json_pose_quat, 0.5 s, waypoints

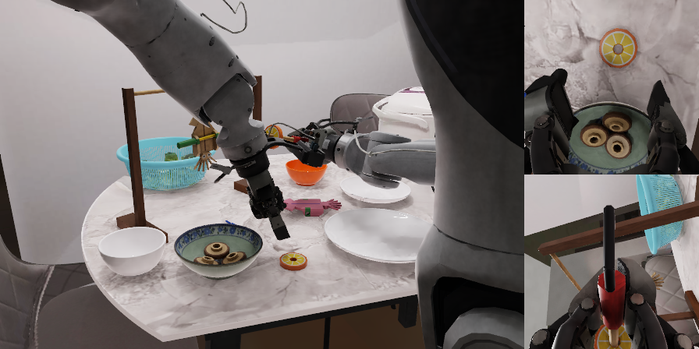R 489 -128 166, 100 5 -1, -2 27 -96, 7. L 309 85 80, -15 -33 -93, -88 47 -3, 72. Camera -193 560 407, 71 -63 -32, -66 -75 0
{"right": {"position": [0.489, -0.128, 0.166], "rotation": [0.572, -0.441, 0.556, -0.412], "gripper": 0.007}, "left": {"position": [0.309, 0.085, 0.080], "rotation": [0.151, 0.506, -0.843, 0.106], "gripper": 0.072}}

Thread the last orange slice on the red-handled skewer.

{"right": {"gripper": 0.000}, "left": {"position": [0.298, 0.087, 0.070], "rotation": [0.121, 0.496, -0.857, 0.071]}}
